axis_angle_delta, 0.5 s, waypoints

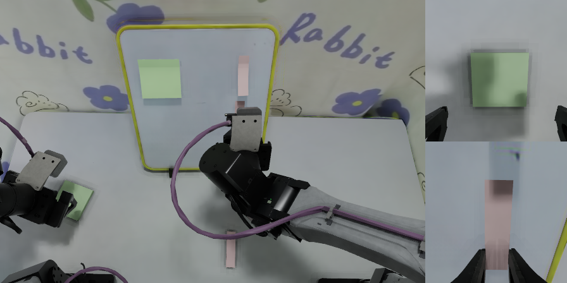R 317 -44 155, 89 3 -46, 4 -100 1, 18. L 184 352 85, 24 -9 -97, -32 -95 0, 89. Camera 53 7 728, 38 1 -92, 2 -100 0

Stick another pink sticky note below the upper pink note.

right position: 2.1 -0.3 2.2; rotation: 0.56 0.03 -0.83 0.4; gripper: 0.0
left position: 0.0 0.0 -0.1; rotation: 0.41 -0.88 -0.24 0.5; gripper: 9.0
